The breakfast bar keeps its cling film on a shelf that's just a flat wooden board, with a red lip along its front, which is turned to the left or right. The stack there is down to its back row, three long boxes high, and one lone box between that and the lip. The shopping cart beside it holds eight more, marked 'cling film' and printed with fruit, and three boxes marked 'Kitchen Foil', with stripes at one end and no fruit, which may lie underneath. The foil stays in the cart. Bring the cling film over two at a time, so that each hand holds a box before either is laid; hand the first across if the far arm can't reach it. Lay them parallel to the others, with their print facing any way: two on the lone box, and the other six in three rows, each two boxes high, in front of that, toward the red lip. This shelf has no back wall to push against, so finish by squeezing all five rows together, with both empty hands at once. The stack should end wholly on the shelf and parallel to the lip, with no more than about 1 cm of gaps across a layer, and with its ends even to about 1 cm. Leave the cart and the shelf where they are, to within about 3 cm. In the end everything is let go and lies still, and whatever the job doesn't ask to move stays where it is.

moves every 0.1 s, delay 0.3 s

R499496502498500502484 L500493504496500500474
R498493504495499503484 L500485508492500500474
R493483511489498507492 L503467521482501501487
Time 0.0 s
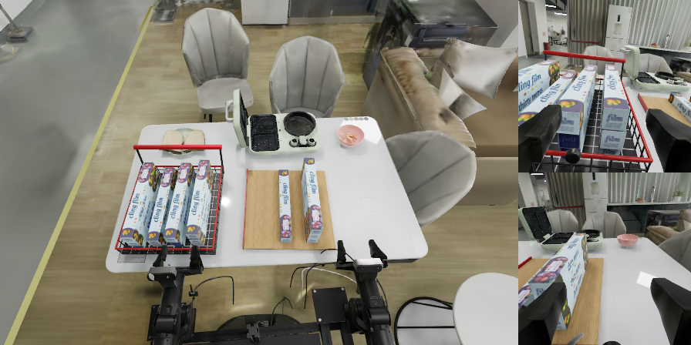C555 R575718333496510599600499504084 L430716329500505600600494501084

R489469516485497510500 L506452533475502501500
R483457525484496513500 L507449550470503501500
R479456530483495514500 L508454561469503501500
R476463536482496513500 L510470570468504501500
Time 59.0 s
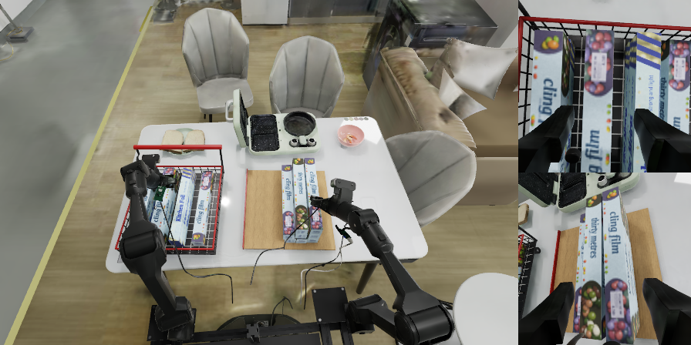C555 R551707366474570567594535501068 L400722391502593537600499499059

hold
hold
hold
hold
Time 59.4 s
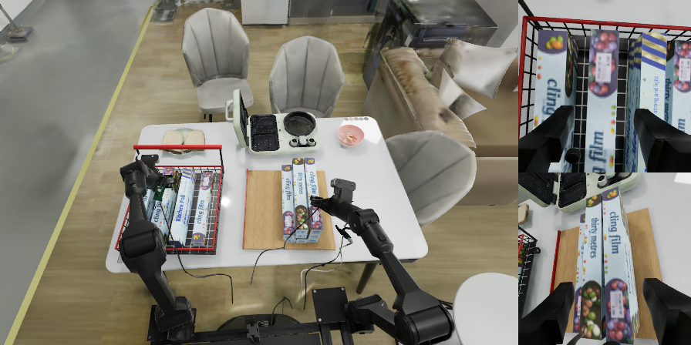C555 R551707366474570567594535501068 L399723391501593537600499500059

L501505500
L502511500499501500500
L503523500497501500500
L505535500496502500500
L505539499496502500500
L506537499497502500500
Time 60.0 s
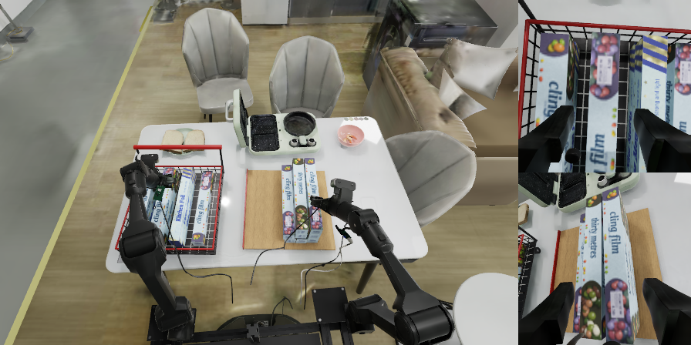C555 R551707366474570567594535501068 L399723392500593538600500500059

L506527499
L505519499
L505511499499501500463
L505507498499501499463
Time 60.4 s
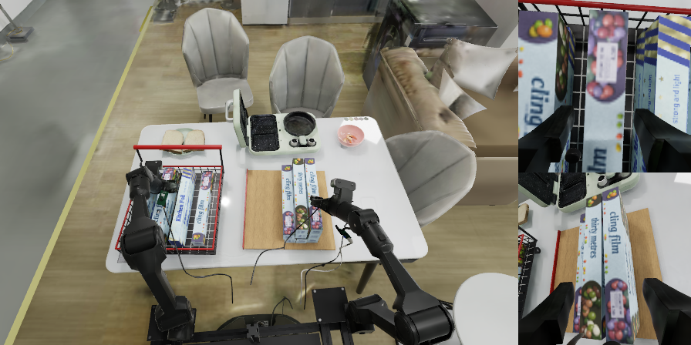C555 R551707366474570567594535501068 L399734392500594535600500500059

L506505498499502499477
L506504497499501499486
L505501497499501499486
L504499497499501499486
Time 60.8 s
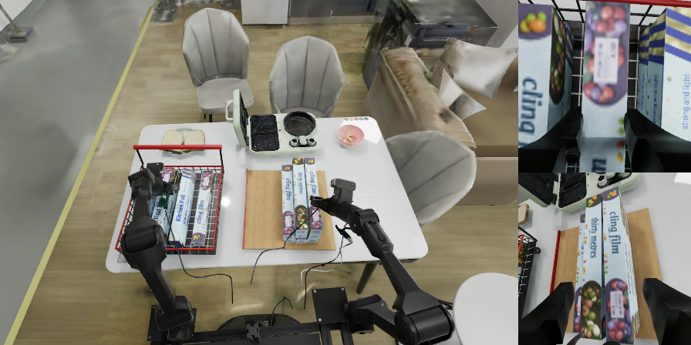C555 R551707366474570567594535501068 L398737392500594535600500500037

L503487497
L502476496500500499490
L508463496501500498490
L514452497503500496490
L536454500503500491490
L555460502503501486490
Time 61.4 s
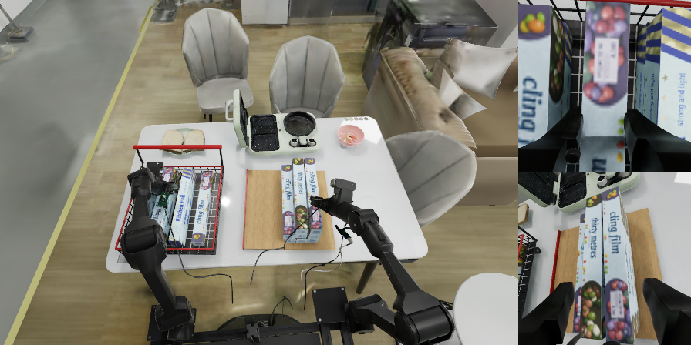C555 R551707366474570567594535501068 L399735392501594534600499499036

R494500503500499502500 L577473504501502481490
R489499505500499503500 L588480505500502477490
R470499512500498508500 L592483505499502476490
R452500518499498513500 L593483505499501475490
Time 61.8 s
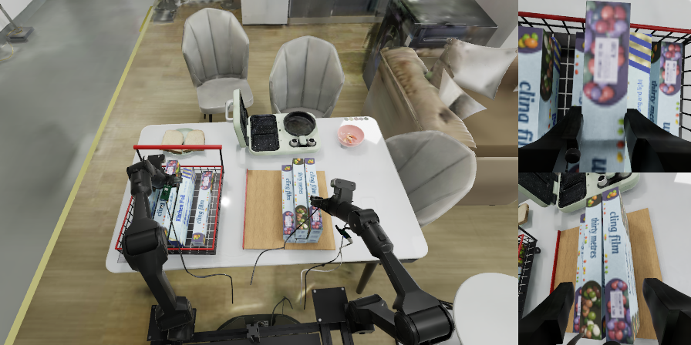C555 R551707366474570567594535501068 L409725393509593536600491500036

R434501522497498518500 L593484505499501475490
R424500523496498521500 L592486505498501474490
R418501518495498522500 L592486506498501474490
R416502513495499523500 L592484507499501474490
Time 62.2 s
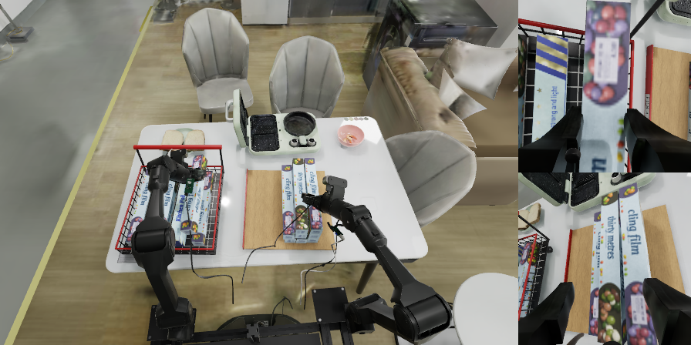C555 R540706369466568565591542503068 L436722397530589536595469498036

R424502507495500520500 L590482507499501474490
R434501504495500518500 L588480506499501474490
R456498502497500513500 L571480504499501478490
R473494501499501509500 L556480502500500482490
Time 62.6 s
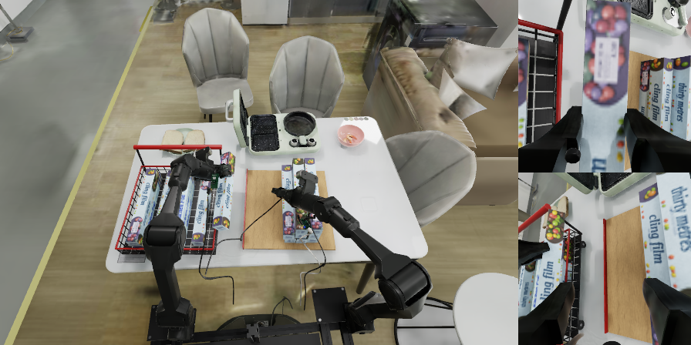C555 R514709373450564558579561502068 L464721400550580533585448498036

R488491501501501505500 L534480500500500487490
R495490501502501504500 L519480500501500491490
R498490501503500502500 L511479499501500493490
R499491501503500502500 L509480498501500493490
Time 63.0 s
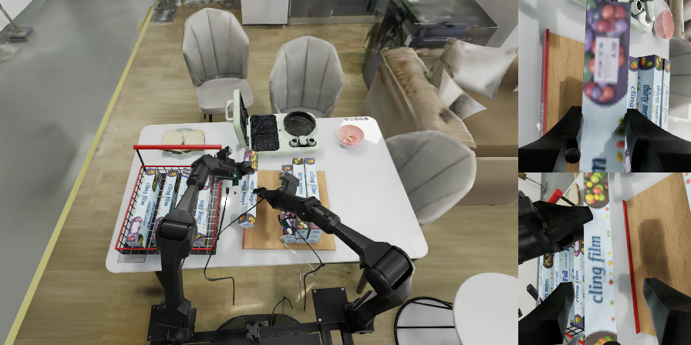C555 R499712373443561554572569497068 L485722403563571532575434498036

R499491501503500501500 L508480498501500493490
R499491501503500501500 L508480498501500494490
R499492501503500501500 L506482497501500495490
R500494500 L504487497501500497490
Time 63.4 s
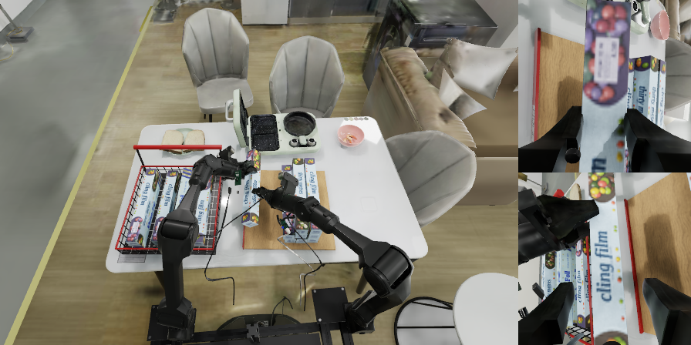C555 R498711373442561555571570497068 L487721403565569532574432498036

R500495500 L502491497
R501496499 L501494497
R501498499 L500497498
hold
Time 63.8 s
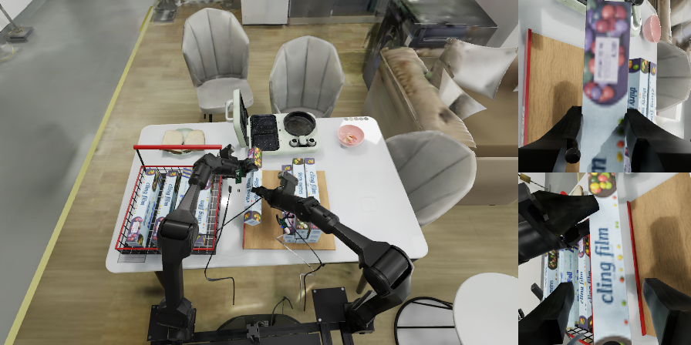C555 R498710374442560556570571498068 L489718404567566533571429498037

hold
hold
hold
R498504503
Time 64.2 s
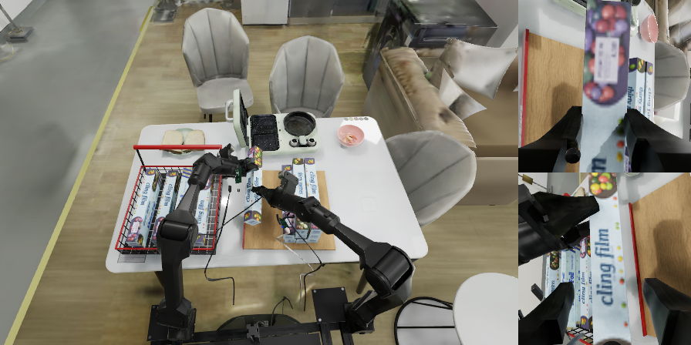C555 R498709373442559556570571498068 L489717403567566533570429498037

R495508505
R489515511500500501500
R483521517
R482521518
R483516517
R488509512500499501460
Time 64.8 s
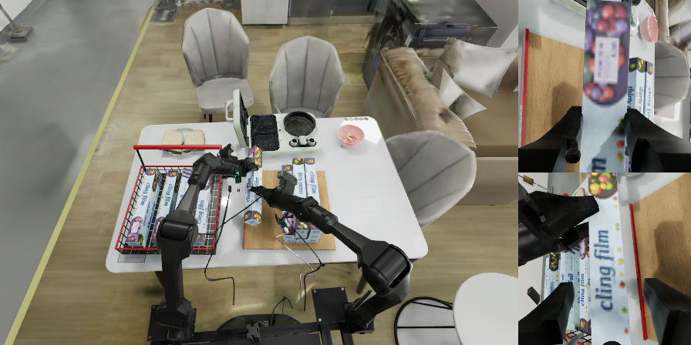C555 R497712375442558557570571499068 L489717403568566533570429498037

R492504508500499501460
R496500504501500501469
R498500503500500500482
R499500503500501500482
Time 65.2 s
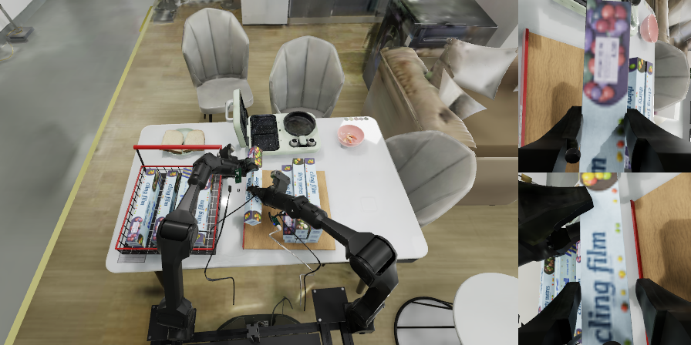C555 R492717379441558556570572499048 L489717403567566533570429498037

R499500503500501500482
R500500503 L502501499500500500526
R500500503 L502501499500500500526
R500499502 L498499498500500500518
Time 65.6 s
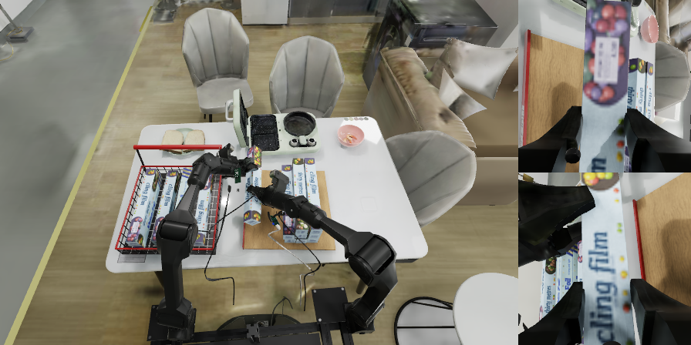C555 R491717380441558556570572499041 L488717403567566533571429498037

R500495501 L494499497
R502500500501500495490 L481492492500500502500
R504507499500500489490 L470488488
R507520497499500477490 L451492486499500507500
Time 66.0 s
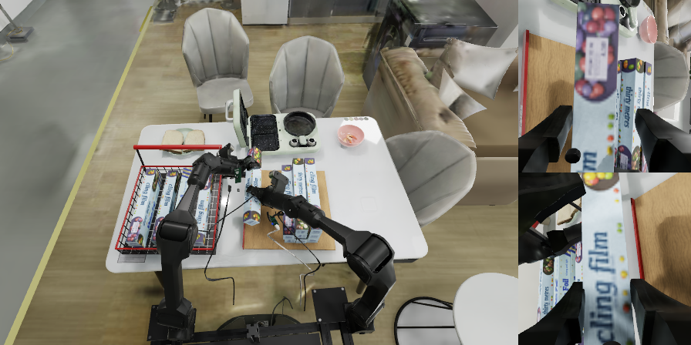C555 R491718380442559556570571498041 L488716403567566534570429498061

R509531494498500468490 L435501486499500512500
R511536494499500462490 L422514486499499517500
R514537495499501460490 L415524486499499520500
R514539497499501464490 L412528486499500521500
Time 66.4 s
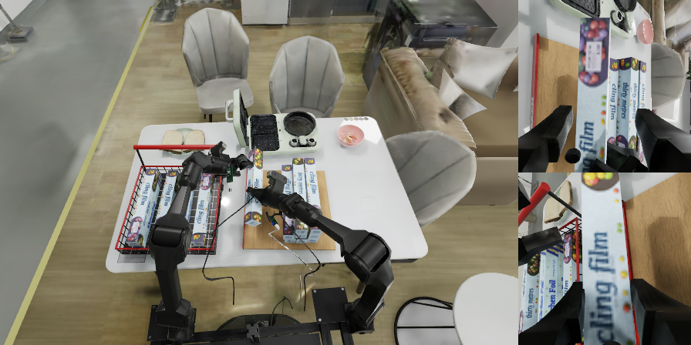C555 R492722380451567555580560497041 L480709399566566535571430498062

R514541497499501467490 L411529486498500522500
R513540498500501474490 L410529485498500522500
R513536499501502478490 L410529484499499522500
R513524500501502484490 L410529484498499522500
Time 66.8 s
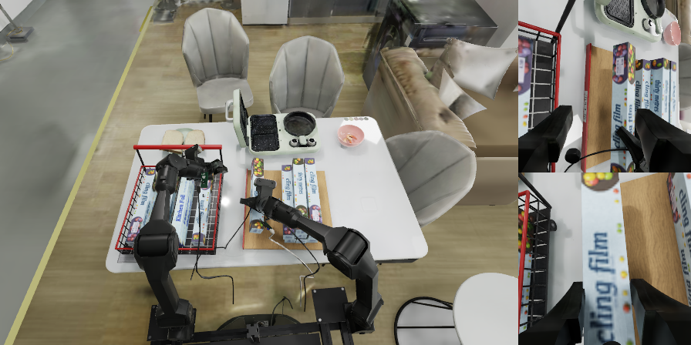C555 R494735379480582554597525498041 L454710394552577537583444498062

R514512500501502488490 L410529483497500522500
R514501500502502491490 L409529484496500522500
R515496500502502492490 L408529482496500522500
R515494500502502493490 L409529482496499522500
